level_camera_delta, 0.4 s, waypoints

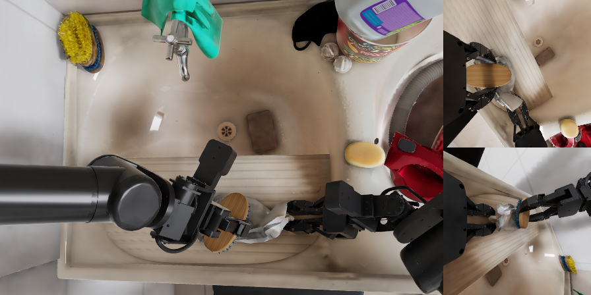R -10 867 -65, -84 53 -8, 11 32 94, 13. L -122 823 -63, 21 97 -13, 88 -24 -41, 67. Camera 850, -16 98 10, 99 16 0

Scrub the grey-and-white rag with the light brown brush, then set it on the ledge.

R500499500500500500491 L456509497500501510459
